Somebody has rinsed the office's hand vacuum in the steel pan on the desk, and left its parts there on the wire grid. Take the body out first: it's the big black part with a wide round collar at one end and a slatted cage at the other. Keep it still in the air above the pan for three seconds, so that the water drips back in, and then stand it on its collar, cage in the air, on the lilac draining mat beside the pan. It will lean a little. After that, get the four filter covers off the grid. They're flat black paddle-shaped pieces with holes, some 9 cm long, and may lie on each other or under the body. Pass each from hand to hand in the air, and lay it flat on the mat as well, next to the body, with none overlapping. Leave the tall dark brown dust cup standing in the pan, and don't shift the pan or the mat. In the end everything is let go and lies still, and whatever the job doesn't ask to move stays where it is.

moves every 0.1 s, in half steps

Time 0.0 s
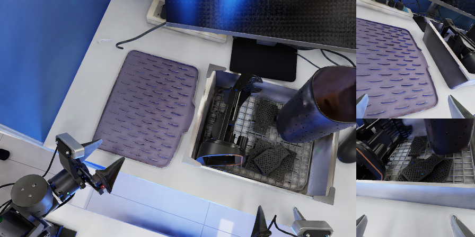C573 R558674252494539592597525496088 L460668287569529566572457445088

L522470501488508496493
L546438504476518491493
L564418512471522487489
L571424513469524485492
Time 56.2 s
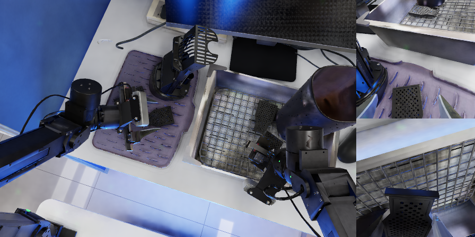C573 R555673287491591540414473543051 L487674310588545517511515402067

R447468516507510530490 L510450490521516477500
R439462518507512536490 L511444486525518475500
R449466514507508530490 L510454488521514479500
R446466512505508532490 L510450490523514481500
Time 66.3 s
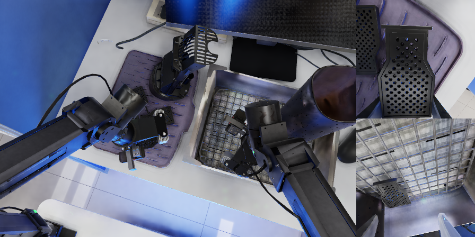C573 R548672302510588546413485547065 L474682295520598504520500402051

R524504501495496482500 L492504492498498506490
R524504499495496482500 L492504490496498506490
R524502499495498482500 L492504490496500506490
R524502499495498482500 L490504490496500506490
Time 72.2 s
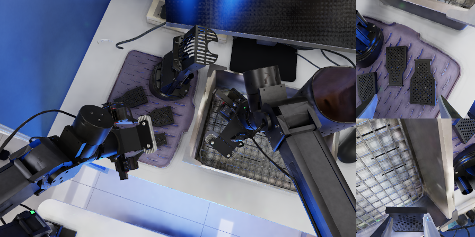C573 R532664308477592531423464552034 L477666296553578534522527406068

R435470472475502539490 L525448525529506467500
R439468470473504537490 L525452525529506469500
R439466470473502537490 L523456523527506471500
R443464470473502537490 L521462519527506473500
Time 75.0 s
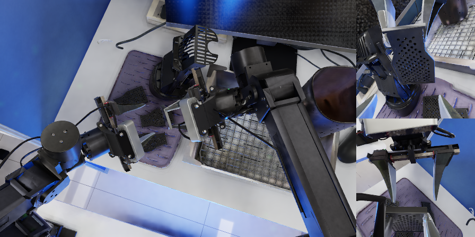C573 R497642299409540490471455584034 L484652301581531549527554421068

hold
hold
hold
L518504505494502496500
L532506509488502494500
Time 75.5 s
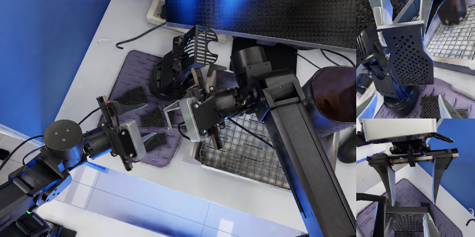C573 R497642299409540490471455584034 L485654302582532548527552419068

L536502509486500495500
L522494505492500494500
L516498507494498496500
L518498507492498496500
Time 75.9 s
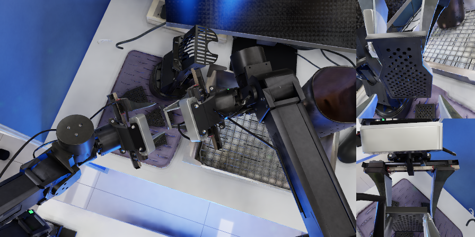C573 R497642299409540490471455584034 L490655303583533545527547416068

L518498507492498496500
L516498505494498496500
L512498506494498496500
L514496505494498496500
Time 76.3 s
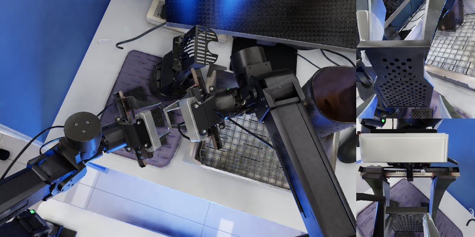C573 R497642299409540490471455584034 L493655303583534544528542414068

L516496507494500496500
L512496506
L506496502
L504494500
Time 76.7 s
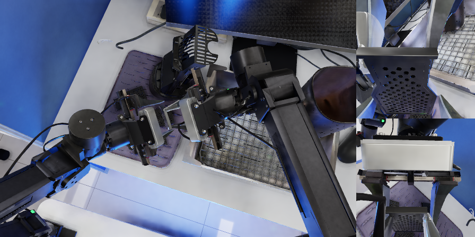C573 R497642299409540490471455584034 L494656304583535544529540413068

L504494500500500498468
L504496500500500498468
L504496500500500498480
L502496500500500498486
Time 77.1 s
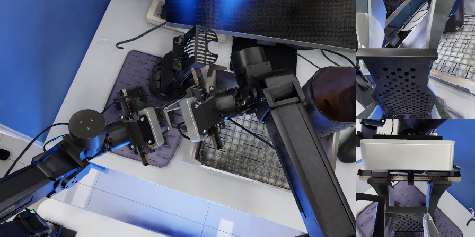C573 R497642299409540490471455585034 L494656304583534544529540413051

L502496500500500498486
L502496500500500498486
L502496500
L502496500
L502496500
L502496500
L500496500
hold
L502496500
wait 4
R500500500502498500537
R500500498500498500537
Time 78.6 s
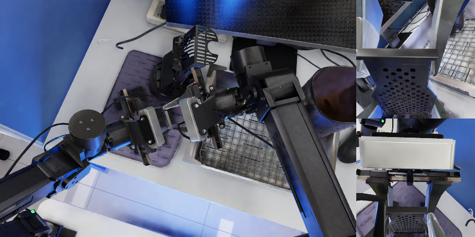C573 R497642299409540490471454584052 L495654304584532543530540413051

R500502498498500500527
R504500500498502500508 L492514500498498506490
R506500502 L494514500498498506490
R504496502 L494512500
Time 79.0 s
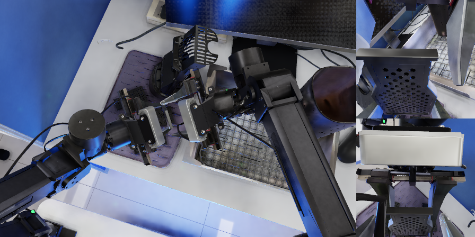C573 R497643299409540489471455584069 L495654304584533544530540413051

R502496500 L496508500
R510492502 L482516503492496510490
R518490501 L470524507485492517490
R520490501 L473538517479488525490
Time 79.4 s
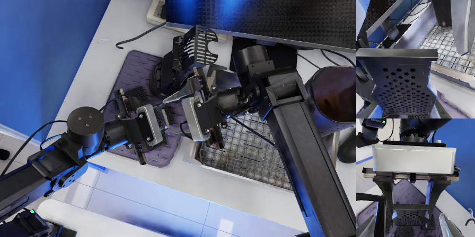C573 R499641299409540490471455584069 L492657305580541544530536412051

R520496503 L479550523475486529490
R518500501 L481558523473486531490
R516502499 L477560519473486533490
R514500499 L475554515473486533490
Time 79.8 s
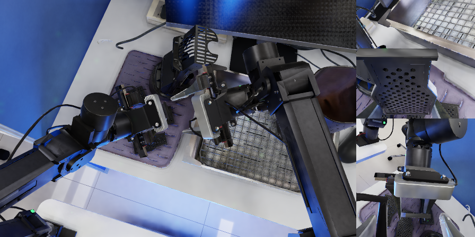C573 R502639300409540490471454584069 L488666309566562542531528409051

R512500500 L470552513473486533490
R510502500 L466550509473486533490
R508502500 L464550505473486535490
R506504500 L460544500473488535490
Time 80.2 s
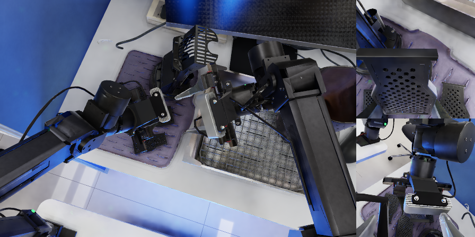C573 R504638300409540490471454584069 L483675311547581535533521408051

R506504500 L458542498473488535490
R504506502 L454538494473488535490
R502506502 L452536490473488537490
R502506500 L449530486473490537490
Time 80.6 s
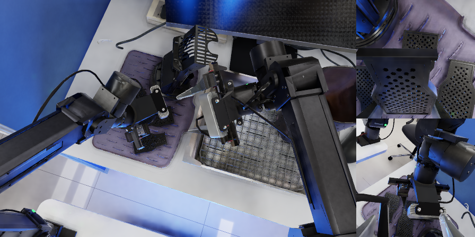C573 R505638300409540490471454584069 L475681311526593524536514408051

R500506500 L449526484473490537490
R500506500 L445520482473492537490
R500506500 L443516480473492539490
R500504500 L443510478473494539490
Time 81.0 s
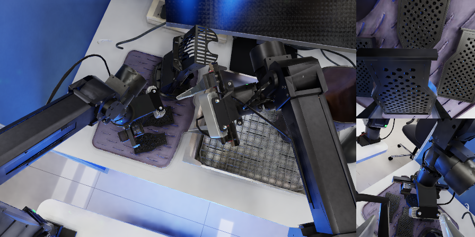C573 R505638300409540490471455584069 L467684309505599510537508408051

L443506476473494539490
L441500474473496539490
L441494474473496539490
L441488472472498541490
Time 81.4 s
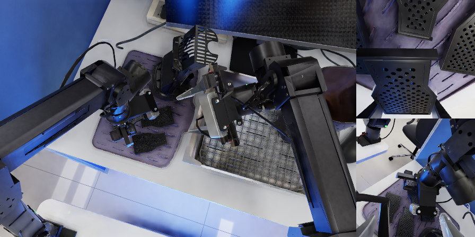C573 R505639300409540490471455584069 L459684307483598495538502408051

L441482472472498541490
L457506478481498529490
L473532485491498514490
L488542490494500506490
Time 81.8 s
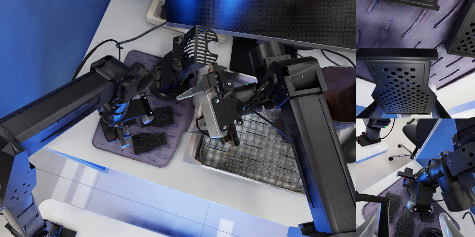C573 R505639300409540490471455584069 L453686305470594486539499408051

L494540494
L494528494
L494520494
L494508494
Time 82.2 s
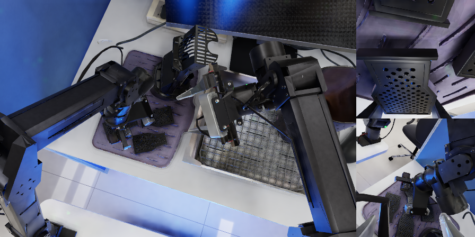C573 R505638300409540490471455584069 L453691305470594486539499408051

L492504492
L492500492498500504514
L492500492498500504514
L492498492496500504510
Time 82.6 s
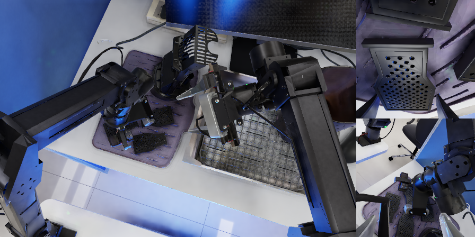C573 R505638300409540490471455584069 L453692305470594486539499408063

L492498492
L494498494
L496498496
hold
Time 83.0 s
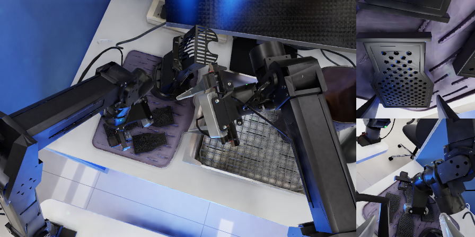C573 R505638300409540490471455584069 L453691304469594485539498408063

L502472502
L508448504
L508440502
L504460498
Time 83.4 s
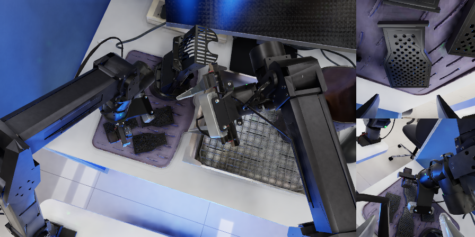C573 R505638300409540490471455584069 L454684305468594485538498408063

L502468496
L504470498
L506468500
L506472500
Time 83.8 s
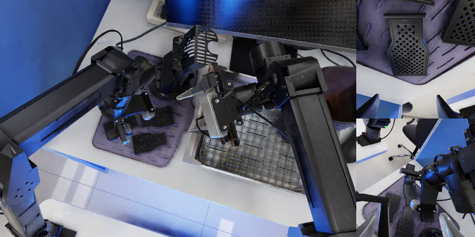C573 R505638300409540490471455584069 L454679305468593485538498408063

L504476498
L504478498
L504480498
L504480498
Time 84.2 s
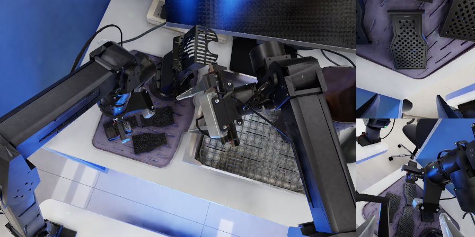C573 R505639300409540490471455584069 L455675306468593485538498408063

L504480498
L504486498
L502492498
L502494498
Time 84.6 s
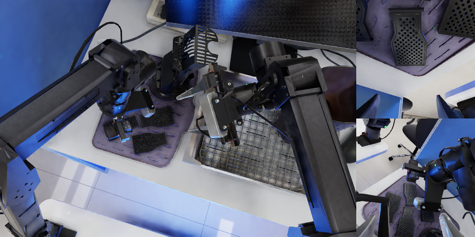C573 R505639300409540490471455584069 L455674305467593485538498408063

L502494498
L502496498
L502496500
L502498500
hold
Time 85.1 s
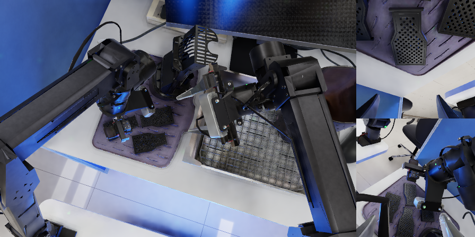C573 R505639300409540490471455584069 L455673305468593485538498408063

hold
hold
hold
hold
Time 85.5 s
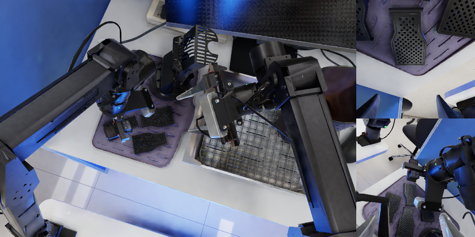C573 R505639300409540490471455584069 L455673305468594485538498408063

hold
hold
hold
hold
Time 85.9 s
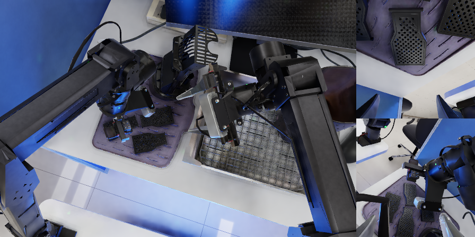C573 R505639300409540490471455584069 L455673305468594485538498408063

hold
hold
hold
hold
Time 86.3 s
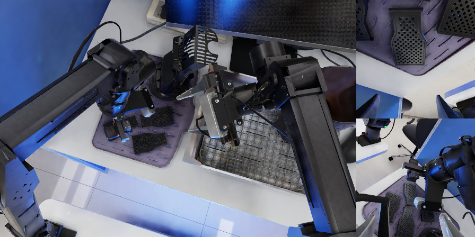C573 R505639300409540490471455584069 L455673305468594485538498408063

done
